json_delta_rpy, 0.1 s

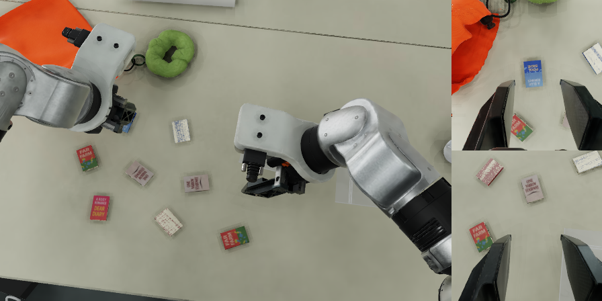R 283 -1 61, -11 62 -78, 99 7 -9, 38. L 337 182 61, 41 -8 -91, -22 -98 -1, 37. Camera 65 -17 689, 36 8 -93, 22 -98 0

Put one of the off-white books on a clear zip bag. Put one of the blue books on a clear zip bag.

{"right": {"position": {"x": 0.3, "y": 5.0, "z": -2.0}, "rotation": {"roll": 0.4, "pitch": 0.0, "yaw": 1.3}, "grip": 0.45}, "left": {"position": {"x": 1.8, "y": -1.4, "z": -1.9}, "rotation": {"roll": 0.1, "pitch": 0.0, "yaw": 0.5}, "grip": 0.44}}
